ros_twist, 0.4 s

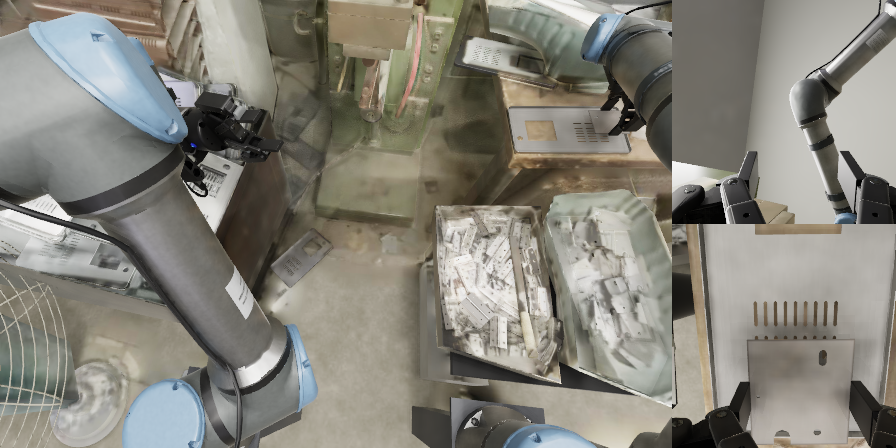R 717 -542 39, 0 0 -100, 100 7 0, 68. L 415 169 317, -29 -88 38, -12 -36 -93, 57. Camera 72 -2 761, 41 10 -91, 11 -99 -6

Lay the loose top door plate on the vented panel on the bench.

right_twist: {linear: {x: -0.001, y: 0.001, z: -0.049}, angular: {x: 0.00, y: 0.00, z: 0.00}}
right_gripper: {position: 0.028}
left_twist: {linear: {x: 0.000, y: 0.000, z: 0.000}, angular: {x: 0.00, y: 0.00, z: 0.00}}
left_gripper: {position: 0.056}
